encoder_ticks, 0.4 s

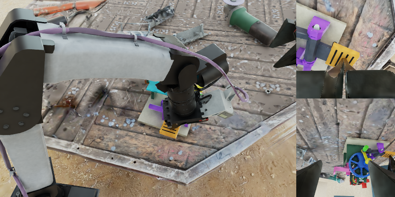R joints -4 118 116 -88 -15 90, 396 -247 174, 1 26 -96, -100 6 0, 78. L joints -55 108 81 -53 2 25, 213 13 66, 7 -16 -99, -98 -18 -4, 0. Camera -82 1 558, 61 15 -78, 15 -99 -8
2003,3389,3363,1049,1875,3069,78,1424,3277,2967,1446,2071,2331,0

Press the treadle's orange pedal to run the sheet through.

2003,3389,3363,1049,1875,3069,77,1425,3348,2912,1498,2076,2332,0
